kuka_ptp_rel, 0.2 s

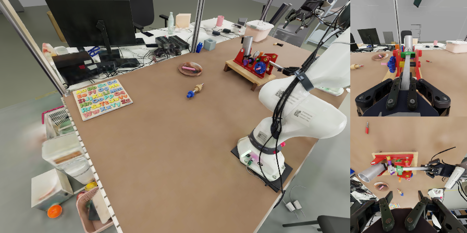R joints 48 -28 -3 -138 22 135 129, 321 -117 382, 6 50 -86, -99 11 -1, 78. L joints -92 28 1 -115 81 108 -140, 223 -73 172, 94 -10 -32, -10 -99 0, 23. Camera 4 1086 669, 47 -45 -76, -62 -78 7

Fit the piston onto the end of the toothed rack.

R: GRIP(78.0)
L: PTP_REL {A1 0.06, A2 -0.03, A3 0.00, A4 -0.06, A5 0.05, A6 0.03, A7 -0.03}
L: GRIP(0.2)
